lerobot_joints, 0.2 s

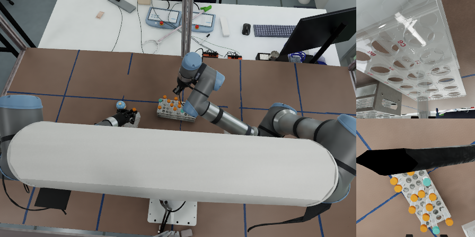R joints 41 -31 97 -105 115 189, 509 4 315, 13 17 -98, -82 58 -1, 36. L joints -23 -93 -97 -166 -67 -218, 460 281 113, 70 -44 -56, 54 84 1, 15. Camera -151 -27 1394, 42 3 -91, 7 -100 0
{"right_j1.pos": 40.9, "right_j2.pos": -31.0, "right_j3.pos": 97.5, "right_j4.pos": -105.3, "right_j5.pos": 114.6, "right_j6.pos": 189.4, "right_grip.pos": 41, "left_j1.pos": -23.0, "left_j2.pos": -93.2, "left_j3.pos": -97.3, "left_j4.pos": -166.5, "left_j5.pos": -67.0, "left_j6.pos": -217.5, "left_grip.pos": 17}

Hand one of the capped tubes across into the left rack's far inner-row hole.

{"right_j1.pos": 39.4, "right_j2.pos": -39.5, "right_j3.pos": 103.2, "right_j4.pos": -89.0, "right_j5.pos": 110.4, "right_j6.pos": 195.8, "right_grip.pos": 41, "left_j1.pos": -22.9, "left_j2.pos": -93.5, "left_j3.pos": -96.8, "left_j4.pos": -166.7, "left_j5.pos": -66.9, "left_j6.pos": -217.5, "left_grip.pos": 0}
